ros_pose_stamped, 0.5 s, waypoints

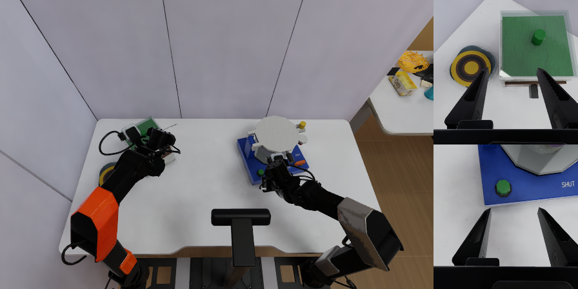R 299 -170 110, 63 8 -77, 15 -99 2, 58. L 352 295 222, 64 46 -61, 59 -81 1, 60. Camera -81 49 943, 53 -2 -85, -1 -100 2
right_pose: {position: {x: 0.2988, y: -0.1701, z: 0.1097}, orientation: {x: -0.938, y: -0.075, z: -0.338, w: 0.017}}
right_gripper: {position: 0.0581}
left_pose: {position: {x: 0.3524, y: 0.2953, z: 0.2224}, orientation: {x: -0.853, y: -0.279, z: -0.419, w: 0.134}}
left_gripper: {position: 0.0597}

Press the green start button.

right_pose: {position: {x: 0.2828, y: -0.1773, z: 0.1150}, orientation: {x: -0.939, y: -0.074, z: -0.336, w: 0.019}}
right_gripper: {position: 0.0604}
left_pose: {position: {x: 0.3524, y: 0.2954, z: 0.2223}, orientation: {x: -0.854, y: -0.279, z: -0.419, w: 0.134}}
left_gripper: {position: 0.0602}
